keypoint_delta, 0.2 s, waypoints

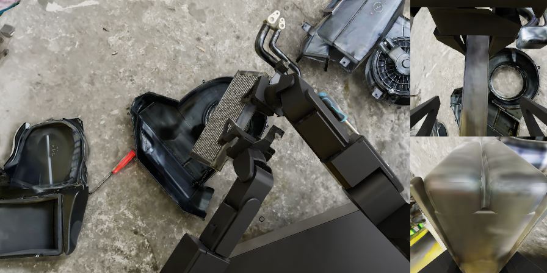R 116 1209 235, -59 81 -1, 73 53 -42, 31. L 98 1182 152, -12 66 75, 74 56 -37, 99. Camera 1465, 0 99 12, 100 0 0

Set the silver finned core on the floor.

R498491501522515489477483516 L508484484504508489497507497
